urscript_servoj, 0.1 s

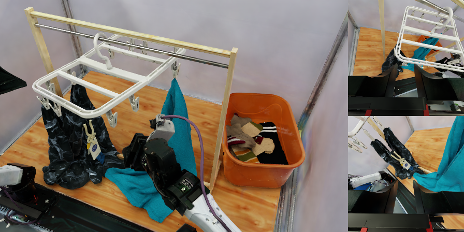R joints 65 33 45 -27 14 34, 133 -81 303, 62 75 -22, 58 -63 -51, 43. L joints 7 49 114 -84 25 -13, 111 242 479, 92 -30 -26, -20 -91 35, 46. Camera -314 -383 962, 66 26 -70, 36 -93 0
servoj([1.1418, 0.5841, 0.7870, -0.4653, 0.2399, 0.5952]) # right
rq_move(127) # right
servoj([0.1202, 0.8465, 1.9841, -1.4577, 0.4308, -0.2328]) # left
rq_move(119) # left

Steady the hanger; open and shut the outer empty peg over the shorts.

servoj([1.4206, 0.5940, 0.7602, -0.3012, 0.6224, 0.5236]) # right
rq_move(128) # right
servoj([0.1041, 0.9816, 2.0768, -1.4451, 0.4529, -0.1304]) # left
rq_move(122) # left
